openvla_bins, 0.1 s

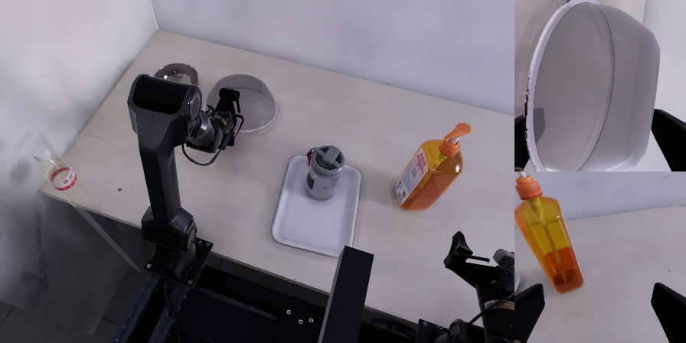R 438 150 706, 29 -58 76, 93 37 -7, 100. L -67 -163 1007, 23 -41 88, 14 -88 -45, 99. Camera 851, 0 -52 -85

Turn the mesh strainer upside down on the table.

128 128 128 128 128 128 255 126 133 125 129 128 128 255
